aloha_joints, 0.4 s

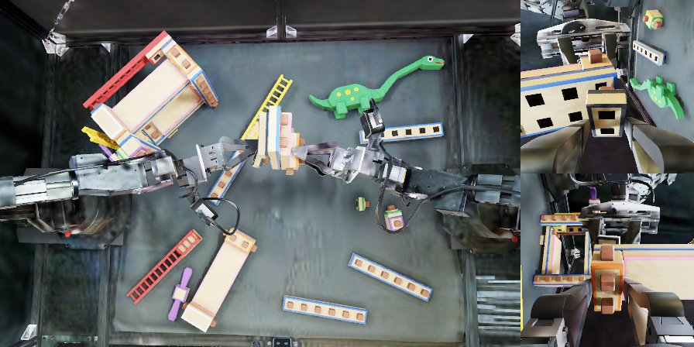R joints -11 -3 53 8 -50 86, 100 -28 218, 28 96 -1, 1 1 100, 31. L joints 13 -13 53 -6 -29 100, 110 50 221, 25 -95 -20, 4 22 -98, 30. Camera -6 5 862, 10 6 -99, 0 -100 -6
[0.228, -0.221, 0.922, -0.099, -0.499, 1.740, 0.50, -0.197, -0.055, 0.923, 0.134, -0.877, 1.500, 0.51]

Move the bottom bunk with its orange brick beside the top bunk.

[0.277, -0.239, 0.902, 0.012, -0.463, 1.649, 0.00, -0.197, -0.054, 0.921, 0.133, -0.877, 1.499, 0.00]
